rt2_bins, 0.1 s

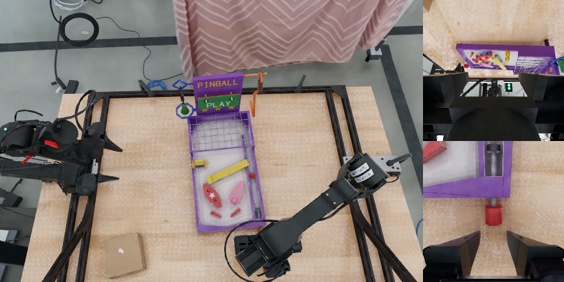R -200 -122 21, 8 1 -100, 8 -100 0, 38. L -1 291 218, -1 -73 -69, 100 -1 0, 79. Camera -312 22 997, 43 1 -90, -2 -100 -2

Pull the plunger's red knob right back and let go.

0 128 128 129 128 128 128 127 128 128 128 128 128 128 0
